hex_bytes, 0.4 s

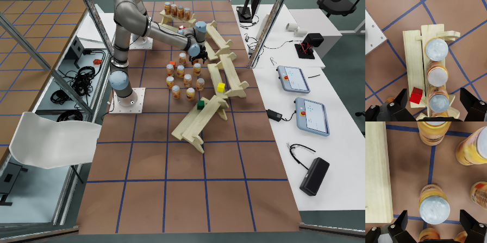R 116 907 1056, 0 100 0, -99 0 -12, 88. L -107 705 1730, 3 100 -2, 53 0 85, 88. Camera 1005, -1 87 49, 100 1 0

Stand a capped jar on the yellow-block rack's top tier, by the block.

82B81898B800800800007800800800800800800000
